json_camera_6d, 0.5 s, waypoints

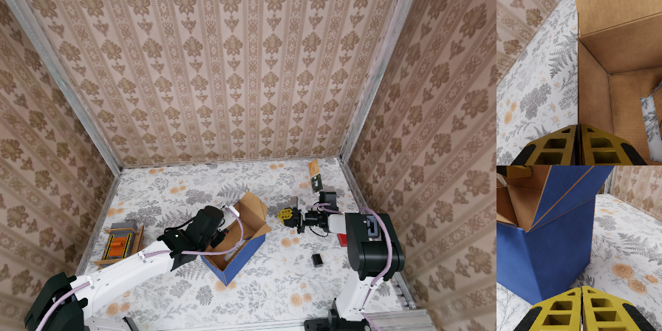R 123 192 880, -96 1 29, 19 -73 66, 0. L -100 187 798, 21 -12 97, 68 73 -5, 3. Camera 896, -1 -67 -74
{"right": {"position": [0.123, 0.192, 0.880], "rotation": [-0.214, -0.686, -0.695, 0.193, -0.727, 0.658], "gripper": 0.000}, "left": {"position": [-0.100, 0.187, 0.798], "rotation": [0.704, -0.670, -0.234, 0.679, 0.732, -0.055], "gripper": 0.003}}

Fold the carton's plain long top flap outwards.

{"right": {"position": [0.124, 0.193, 0.880], "rotation": [-0.217, -0.689, -0.692, 0.193, -0.725, 0.662], "gripper": 0.000}, "left": {"position": [-0.106, 0.181, 0.801], "rotation": [0.619, -0.755, -0.216, 0.727, 0.655, -0.206], "gripper": 0.000}}
